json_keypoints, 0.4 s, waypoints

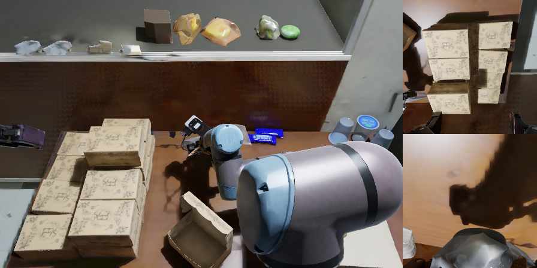R 686 15 60, 60 22 -77, -34 94 0, 63. L 374 360 425, 50 -2 -87, 2 100 -1, 87. Camera -1 3 862, 68 2 -74, 1 -100 -1
{"right": {"points": [613.8, -11.5, 151.9, 700.2, -24.4, 59.8, 672.0, 53.6, 59.8]}, "left": {"points": [314.0, 362.7, 528.7, 375.1, 414.0, 424.2, 372.8, 306.5, 425.4]}}

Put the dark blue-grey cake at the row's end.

{"right": {"points": [661.2, -84.9, 261.7, 743.4, -113.6, 169.3, 730.5, -32.1, 169.4]}, "left": {"points": [314.0, 362.7, 528.8, 375.1, 414.1, 424.3, 372.8, 306.5, 425.4]}}
